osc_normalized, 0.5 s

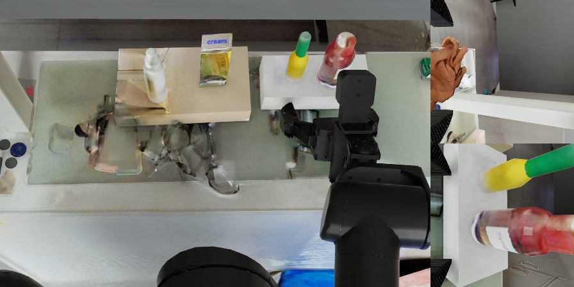R 443 -434 13, 77 1 -64, 1 -100 0, 105. L 260 222 164, 95 -15 -27, -15 -99 1, 105. Camera 5 -214 857, 40 -4 -92, -2 -100 3

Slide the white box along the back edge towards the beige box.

[0.086, -0.001, -0.001, 0.000, 0.000, 0.000, -1.00, 0.000, 0.000, 0.000, 0.000, 0.000, 0.000, -1.00]
